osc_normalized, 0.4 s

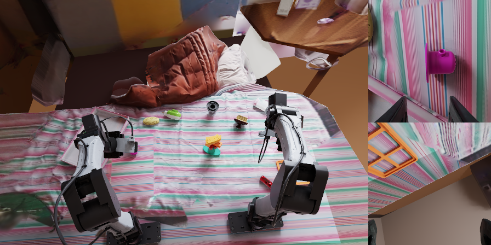R 246 -421 176, -6 -71 -71, 87 -38 31, 93. L 333 259 102, 35 -29 -89, -92 9 -39, 37. Camera -95 31 943, 52 -4 -85, -11 -99 -2

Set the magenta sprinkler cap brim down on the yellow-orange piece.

[0.000, 0.000, 0.000, 0.000, 0.000, 0.000, -0.91, 0.017, -0.030, -0.048, 0.000, 0.005, -0.001, 0.27]
